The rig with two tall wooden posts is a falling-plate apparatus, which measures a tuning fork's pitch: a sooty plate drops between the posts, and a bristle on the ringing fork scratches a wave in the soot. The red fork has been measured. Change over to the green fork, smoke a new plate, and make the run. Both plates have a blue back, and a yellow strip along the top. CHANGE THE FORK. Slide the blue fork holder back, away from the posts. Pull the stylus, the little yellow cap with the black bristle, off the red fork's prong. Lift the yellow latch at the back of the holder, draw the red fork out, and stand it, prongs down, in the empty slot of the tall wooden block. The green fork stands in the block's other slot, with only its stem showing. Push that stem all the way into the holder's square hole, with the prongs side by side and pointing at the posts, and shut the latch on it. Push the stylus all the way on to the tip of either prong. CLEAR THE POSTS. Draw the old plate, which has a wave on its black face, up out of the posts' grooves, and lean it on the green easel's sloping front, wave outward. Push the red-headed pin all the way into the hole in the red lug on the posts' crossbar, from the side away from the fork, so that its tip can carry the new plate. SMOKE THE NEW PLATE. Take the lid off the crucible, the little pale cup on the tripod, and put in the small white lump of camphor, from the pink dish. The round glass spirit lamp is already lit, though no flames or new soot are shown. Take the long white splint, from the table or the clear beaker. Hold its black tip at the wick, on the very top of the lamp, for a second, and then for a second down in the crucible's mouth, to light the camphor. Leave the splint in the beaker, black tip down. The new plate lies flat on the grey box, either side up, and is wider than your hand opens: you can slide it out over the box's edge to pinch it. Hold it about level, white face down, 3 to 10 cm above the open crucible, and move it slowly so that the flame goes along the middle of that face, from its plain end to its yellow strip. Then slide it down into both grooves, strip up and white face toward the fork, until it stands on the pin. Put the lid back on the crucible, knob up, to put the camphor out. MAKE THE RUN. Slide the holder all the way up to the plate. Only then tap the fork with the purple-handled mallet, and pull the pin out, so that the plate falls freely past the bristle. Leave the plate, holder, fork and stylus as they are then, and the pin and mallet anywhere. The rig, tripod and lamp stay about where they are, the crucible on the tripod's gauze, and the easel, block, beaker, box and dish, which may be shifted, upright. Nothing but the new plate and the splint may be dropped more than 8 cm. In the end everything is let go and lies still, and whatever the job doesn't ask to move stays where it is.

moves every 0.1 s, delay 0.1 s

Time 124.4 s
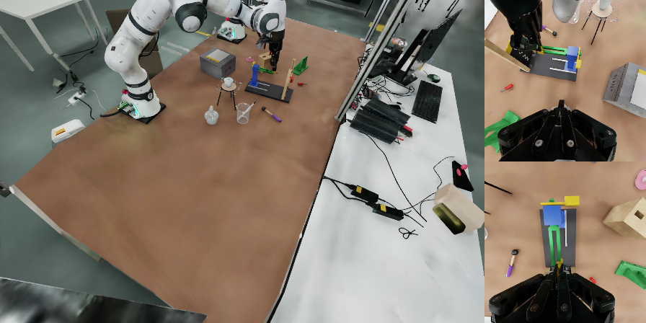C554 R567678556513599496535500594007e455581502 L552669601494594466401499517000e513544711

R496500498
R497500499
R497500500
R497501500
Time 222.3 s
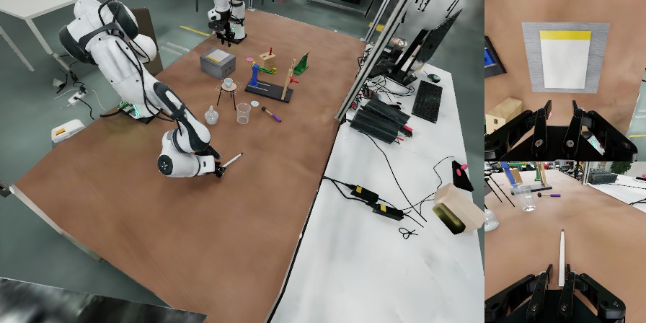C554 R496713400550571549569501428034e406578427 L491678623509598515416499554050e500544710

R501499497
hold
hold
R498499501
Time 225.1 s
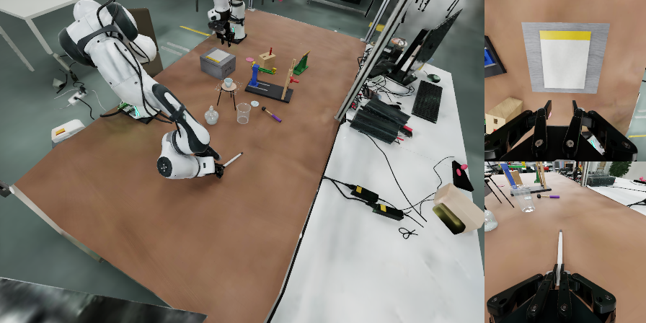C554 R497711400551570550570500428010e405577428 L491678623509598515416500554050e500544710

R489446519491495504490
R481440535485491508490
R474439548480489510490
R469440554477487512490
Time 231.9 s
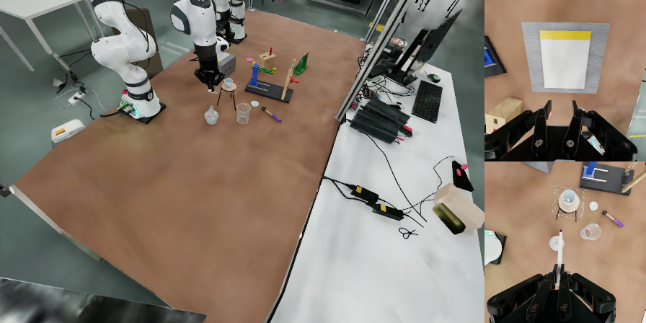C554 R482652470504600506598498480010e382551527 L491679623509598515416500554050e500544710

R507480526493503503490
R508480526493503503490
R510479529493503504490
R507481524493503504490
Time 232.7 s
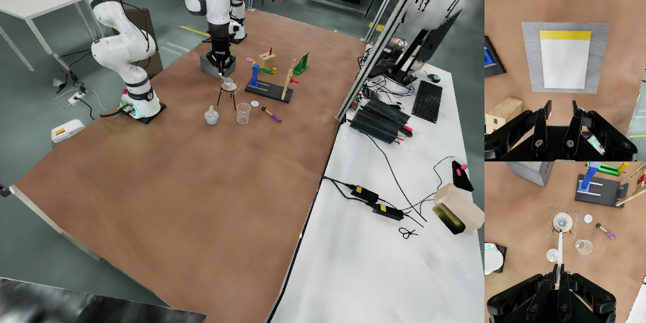C554 R492645488503600499598497481010e380553531 L491679623509598515416500554050e500544710

R498487506494503503490
R497488503494503504490
R496489502494503504490
R496489501494503503490
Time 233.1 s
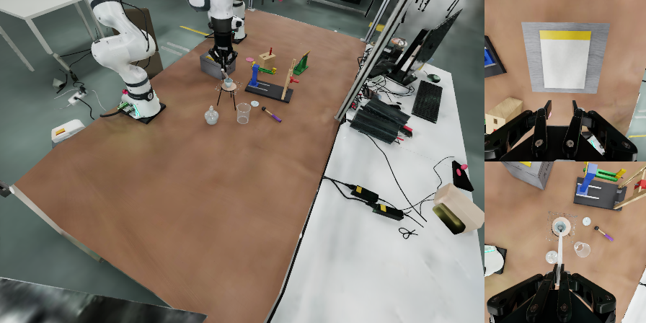C554 R494643492502600498598497481010e380553532 L491679623509598515416500554050e500544710

R496490501495503503490
R496490500495503503490
R495491498495503503490
R494492496495503503490
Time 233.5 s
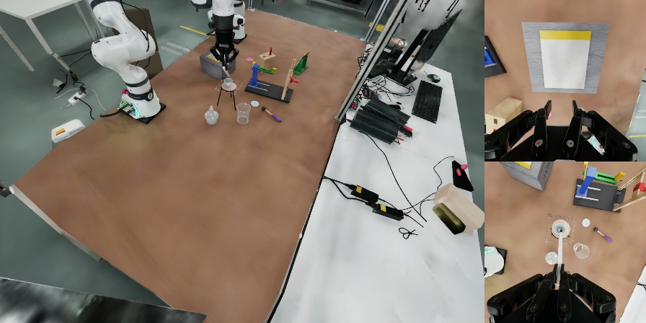C554 R495642494503600497598497481010e380553532 L491679623509598515416500554050e500544710

R493493494495504503490
R492494493495504503490
R492494493496503503490
R494494494497502503490
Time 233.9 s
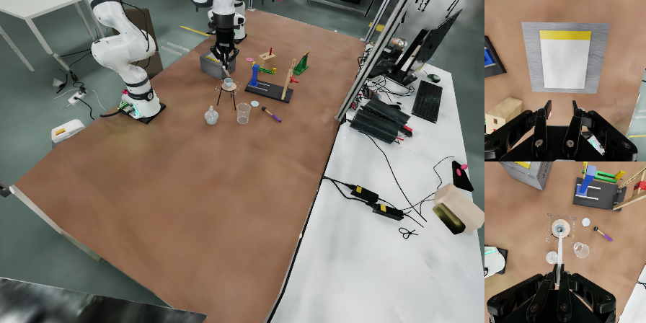C554 R495641494501600495598498480010e380553532 L491679623509598515416500554050e500544710

R496495496498502502490
R497496496
R499498497
R499499496
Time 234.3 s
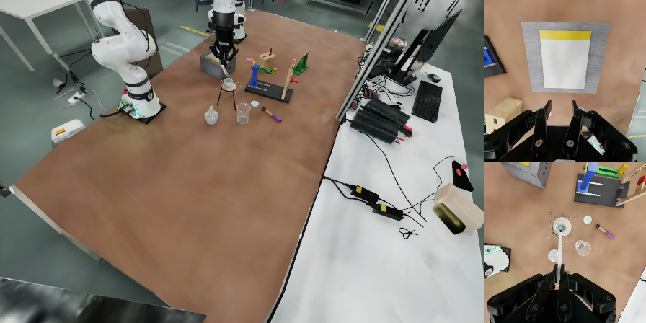C554 R494640493499600493598499478010e380553532 L491679623509598515416500554050e500544710

R499499497
R499499498
hold
hold
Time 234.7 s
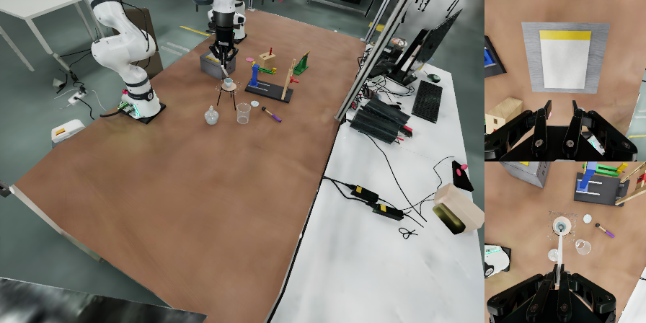C554 R494640493499600493597499477010e380553533 L491679623509598515416500554050e500544710

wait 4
R500506503
R500511505500499499490
R500515507
R501518508
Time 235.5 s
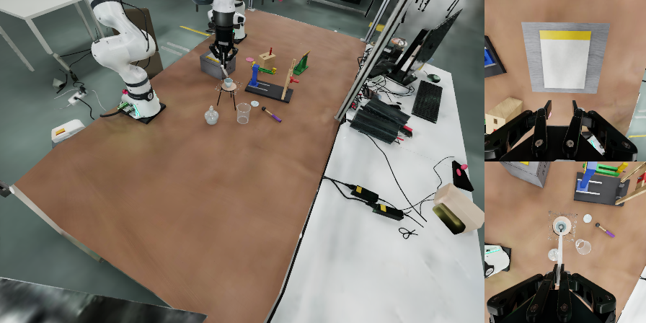C554 R493641493498600492597500478010e380554533 L491679623509598515416500554050e500544710

R502518509
R504518509
R505517509
R505517510501501497490
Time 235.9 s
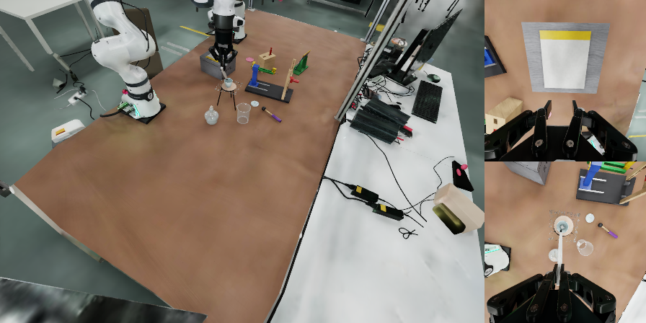C554 R493644494498600491598500479010e380554533 L491679623509598515416500554050e500544710

R506518511501502497490
R506518512502502497490
R506515512502502498490
R506512510503502498490
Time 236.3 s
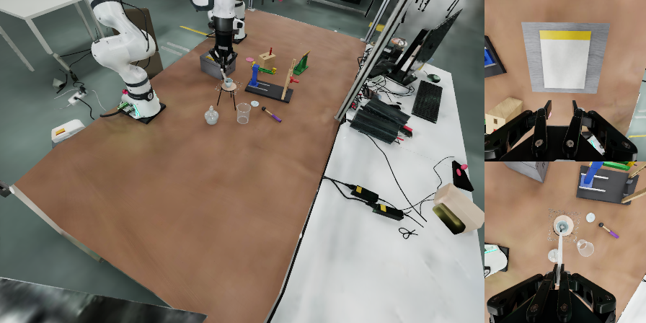C554 R493647495498599489598500479010e380554534 L491679623509598515416500554050e500544710

R506510509503501497490
R506509508503501497490
R506508508504501497490
R506508509504501498490
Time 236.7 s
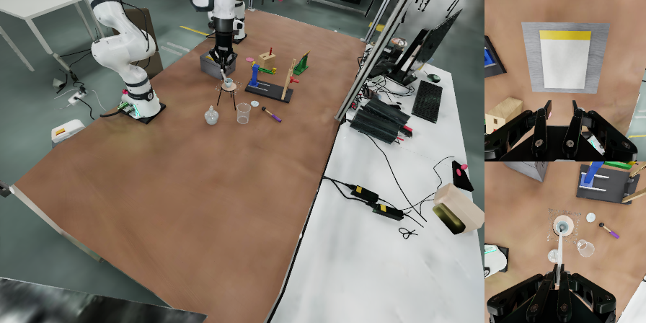C554 R493647495499599490598499478010e380554534 L491679623509598515416500554050e500544710

R505507508503501498490
R503506507
R502505506
R501503504
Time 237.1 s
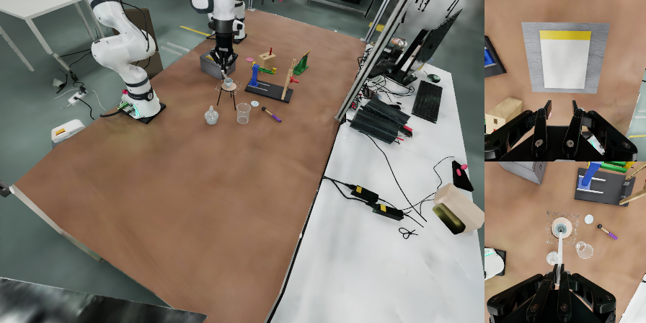C554 R494649497500600491597498478010e380554533 L491679623509598515416500554050e500544710

R501501502
hold
hold
R501498499
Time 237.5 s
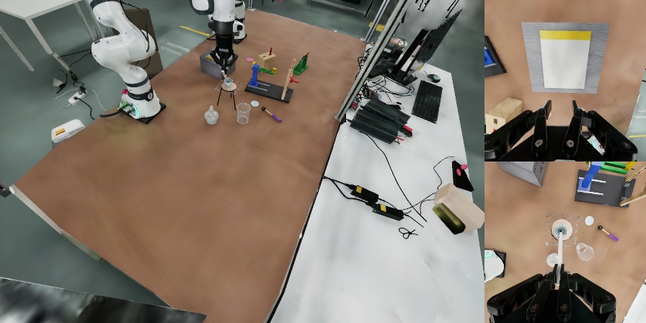C554 R494650497500600492597498478010e381553532 L491679623509598515416500554050e500544710

R501497499
R501497499
R500492496
R500486494
R498482493 L497511498500502500500
R496479492 L493522497
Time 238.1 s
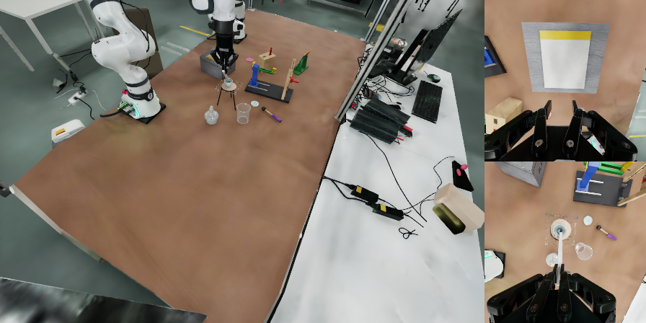C554 R495648496502600493597497476010e380553532 L491679623510598515416500555050e501544709

R493474490 L491526497
R492469486498498503490 L488526498501500504500
R501467478494497504490 L489521499502500506500
R511467472491497504490 L492515499501499505500
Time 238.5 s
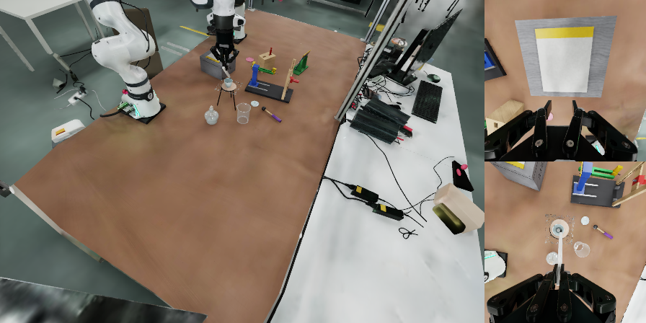C554 R495641493502600494597497475010e380552531 L490685623512598514418502557050e507545705

R512476476491497504490 L496509498501499503500
R519490475491498505490 L498506498
R525504472490499506490 L498505498
R530511471489500506490 L498504498
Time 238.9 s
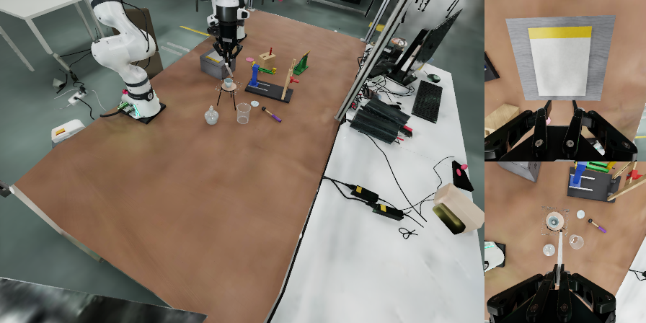C554 R500635486500599484597496477010e385551529 L490686623510598514418500557050e510546702

R535518471489500505490 L497505498
R535521472490500505490 L497505498
R533521474491499504490 L497506498
R525515481494499503490 L497506499
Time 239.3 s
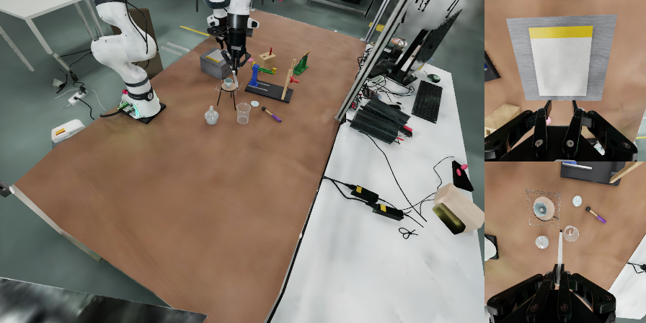C554 R509642478496596473597497477010e396549523 L490686622511598514418501557050e511546702

R520514485495499502490 L496506499
R515513487496499502490 L496505499
R513513488495499502490 L496505499
R511512489495499502490 L496505499
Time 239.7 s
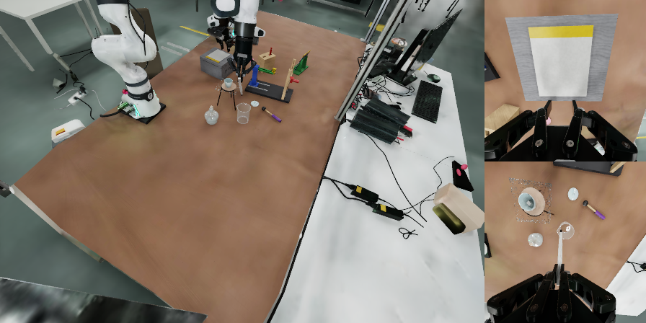C554 R514647475495595471597498477010e404548517 L490687622510598514418501557050e512546701

R509510490496499502490 L497505499
R508508491496499502490 L496505499
R506507491496499502490 L496503499
R500500500500500500490 L500500500500500500500
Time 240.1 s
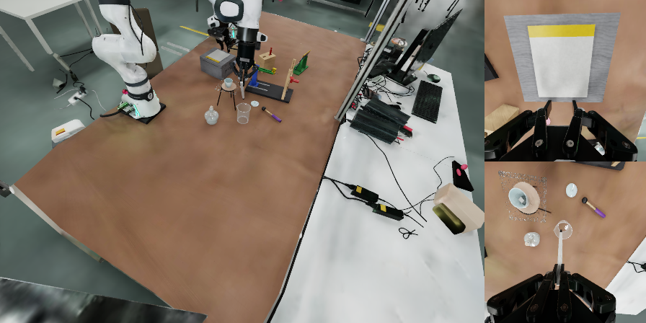C554 R516650474495595469597498477010e407548515 L490688622510598514417500556050e512546701

R500500500
hold
R499501499
R498501498
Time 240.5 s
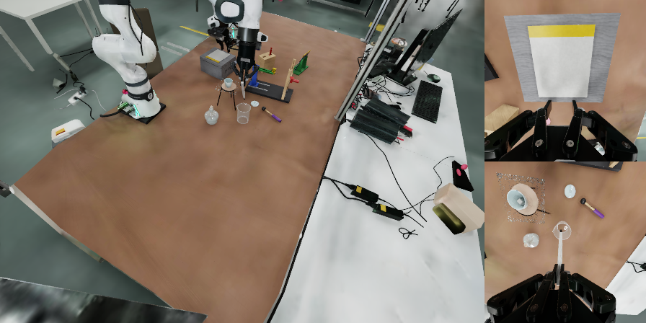C554 R517650474496596471597497476010e407548514 L490688622510598514417500556050e512546700

R498501497e501502505
R498501497e501502506
R498501497
R501514493495499503490 L499500498
R504528489493498504490 L498500497
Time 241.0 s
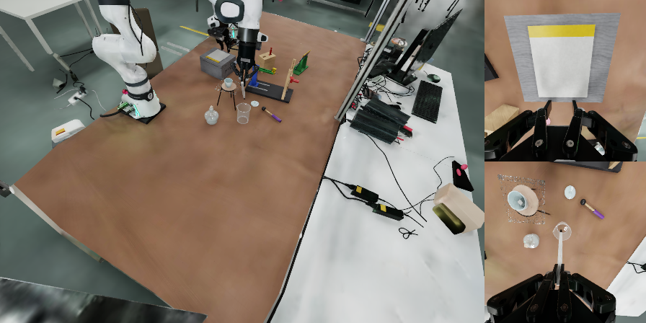C554 R517651475495595471597498477010e409549514 L490688622510598514417500556050e513546700

R504541490493498504490 L496500495
R503547491493499503490 L495500494
R501550492493500502490 L493500493
R500552494494501502490 L493500492
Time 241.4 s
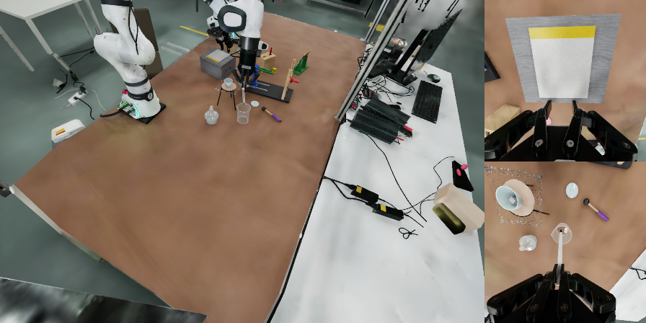C554 R518662475494595469598499479010e413551516 L490688621511598514418502557050e513547700

R500551496494502502490 L492500492
R500549495495502502490 L492500492
R501540493495501502490 L492500493
R501533492496501501490 L492500493
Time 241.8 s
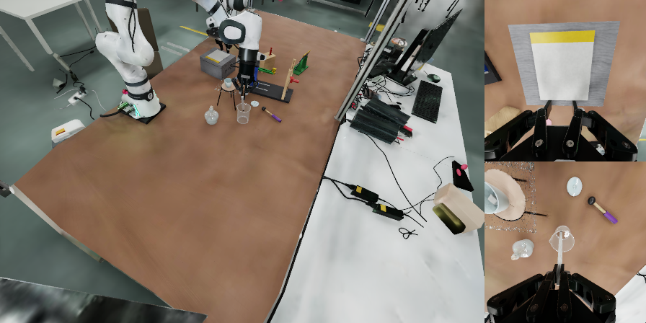C554 R518674477493594467598499478010e418554521 L489688619511599513417502556050e515547698

R501522491497501501490 L491500493
R501515492 L491500493
R500510493498500501526 L491500493
R500508494499500501526 L491500493
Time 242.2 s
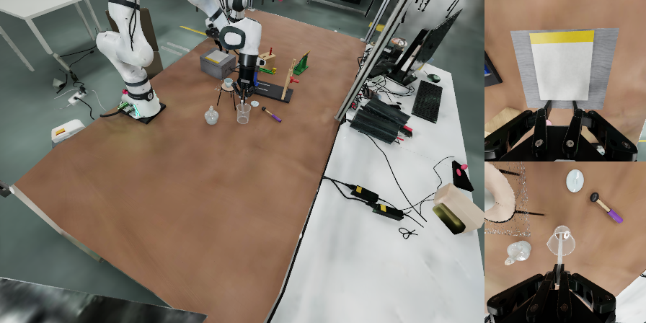C554 R518678476493594466598499478010e421557524 L488688618511599513417502556050e516548696

R500508494499500501526 L491501493
R500508494499500501517 L491501493
R502494500 L491501494
R503479506 L491501494
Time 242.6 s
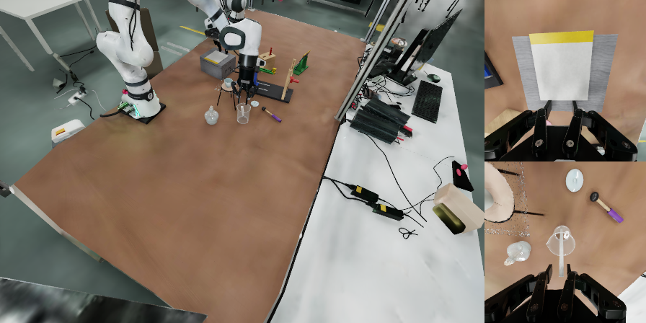C554 R518678476493594466597499477036e421557524 L486688616511599513417502556050e518549694

R505470511499498501500 L492501495
R507466520499492500500 L492501495
R509467528500486500500 L491501494
R509473534500479499500 L491501493
